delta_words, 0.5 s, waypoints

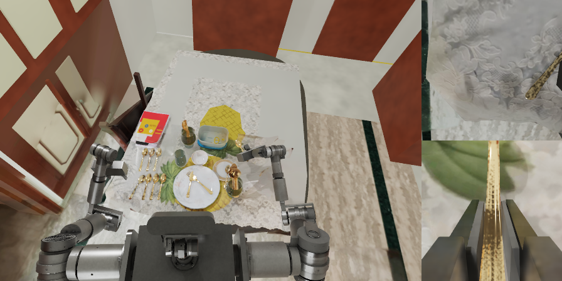R 238 1267 747, -20 86 47, 92 -1 40, 9. L -464 1218 559, 2 100 1, 100 -2 -3, 80. Camera 1316, 2 83 55, 100 -3 0

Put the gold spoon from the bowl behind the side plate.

R right 5 down 26 near 11 cw 1 close 9 L left 2 down 2 near 2 tipaway 0
